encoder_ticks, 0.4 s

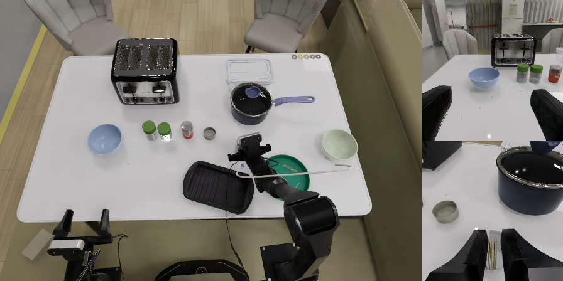R joints 9 105 -42 2 -30 -2, 445 -196 89, 86 18 -47, 22 -98 2, 12. L joints -4 1 3 0 5 2, 186 296 185, 100 -1 -7, -1 -100 -5, 82. Camera 5 -46 975, 45 -3 -89, -6 -100 1
2149,3239,1568,2069,1702,2028,12,2000,2059,2081,2044,2102,2073,82

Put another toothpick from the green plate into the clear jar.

2123,3154,1466,2054,2064,1915,18,2000,2059,2081,2044,2102,2073,82
